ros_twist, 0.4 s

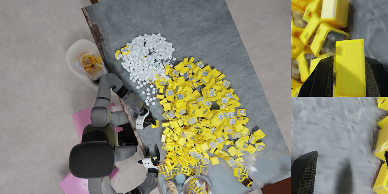R 237 -60 55, 7 85 -52, 90 17 39, 52. L 238 86 76, 53 -62 -58, -74 -2 -67, 21. Camera 197 158 1062, 0 9 -100, 100 1 0

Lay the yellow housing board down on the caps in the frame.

right_twist: {linear: {x: -0.046, y: 0.074, z: 0.097}, angular: {x: 0.05, y: -0.38, z: 1.23}}
right_gripper: {position: 0.052}
left_twist: {linear: {x: -0.039, y: -0.095, z: 0.002}, angular: {x: 0.35, y: -1.01, z: -0.91}}
left_gripper: {position: 0.014}
